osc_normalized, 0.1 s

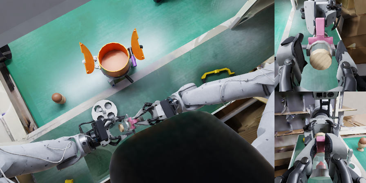R 237 5 257, -3 98 22, 100 3 -1, 13. L 235 44 231, 4 -100 -7, -100 -4 0, 51. Camera 192 19 1037, 18 -7 -98, -37 -93 0

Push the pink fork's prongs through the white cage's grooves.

[0.006, 0.000, 0.014, 0.013, 0.000, -0.001, 1.00, 0.000, 0.000, 0.000, 0.000, 0.000, 0.000, 0.42]
